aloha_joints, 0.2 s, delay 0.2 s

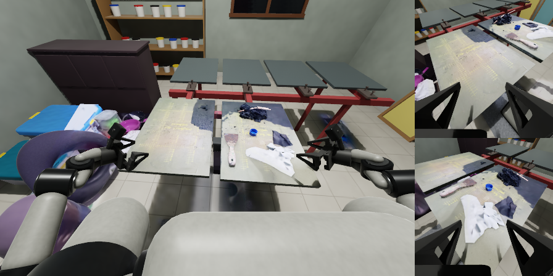R joints 41 46 53 -137 33 30 -58, 428 -323 115, 67 55 -50, 65 -76 4, 89. L joints 41 46 53 -137 33 30 -57, 429 321 119, 67 -55 -50, -65 -76 -5, 89. Torso joints 688. Base. Camera 65 58 552, 70 0 -72, 0 -100 0
[0.717, 0.805, 0.925, -2.393, 0.576, 0.527, -1.000, 0.99, 0.718, 0.796, 0.923, -2.386, 0.573, 0.525, -1.010, 0.99, 0.688, 0.000, 0.000, 0.000]

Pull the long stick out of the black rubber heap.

[0.717, 0.805, 0.925, -2.393, 0.576, 0.527, -1.000, 0.99, 0.718, 0.796, 0.923, -2.386, 0.573, 0.525, -1.010, 0.99, 0.688, 0.020, 0.000, 0.008]
